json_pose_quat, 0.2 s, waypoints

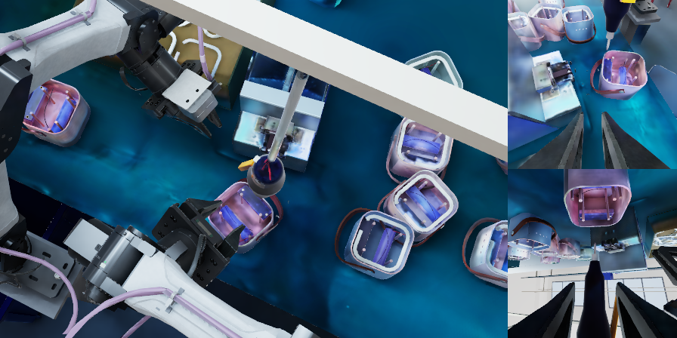R 171 13 182, 73 -25 -64, 36 93 5, 40. L 297 105 128, -22 -78 -58, -97 25 3, 18. Camera 37 -93 1090, 23 11 -97, 43 -90 0
{"right": {"position": [0.171, 0.013, 0.182], "rotation": [0.420, 0.176, 0.888, -0.057], "gripper": 0.040}, "left": {"position": [0.297, 0.105, 0.128], "rotation": [0.369, 0.549, -0.699, 0.271], "gripper": 0.018}}

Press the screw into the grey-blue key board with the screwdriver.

{"right": {"position": [0.170, 0.013, 0.182], "rotation": [0.419, 0.176, 0.889, -0.059], "gripper": 0.039}, "left": {"rotation": [0.366, 0.548, -0.701, 0.272]}}
